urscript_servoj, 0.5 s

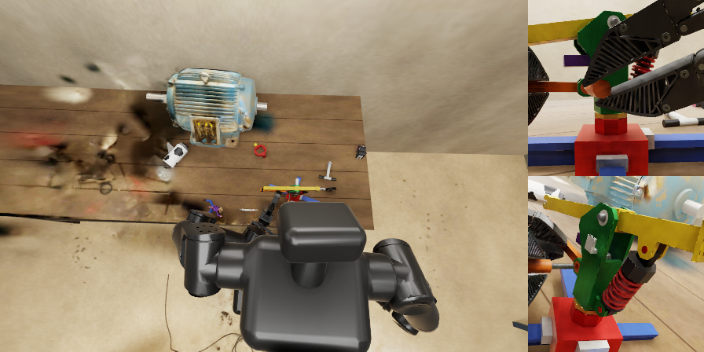R joints 27 -35 42 -105 -74 -13 7, 242 -24 89, 69 62 -38, -2 -50 -87, 13. L joints -24 31 -110 -93 -15 57 67, 291 36 85, 92 -40 -6, -5 4 -100, 10. Camera 50 92 1179, 29 2 -96, 8 -100 0
servoj([0.4698, -0.6077, 0.7313, -1.8332, -1.2964, -0.2207, 0.1192]) # right
rq_move(224) # right
servoj([-0.4206, 0.5447, -1.9138, -1.6200, -0.2531, 0.9957, 1.1626]) # left
rq_move(231) # left

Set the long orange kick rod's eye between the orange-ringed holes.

servoj([0.4337, -0.6073, 0.7246, -1.8172, -1.3103, -0.1915, 0.1269]) # right
rq_move(255) # right
servoj([-0.4208, 0.5452, -1.9138, -1.6200, -0.2532, 0.9971, 1.1635]) # left
rq_move(255) # left
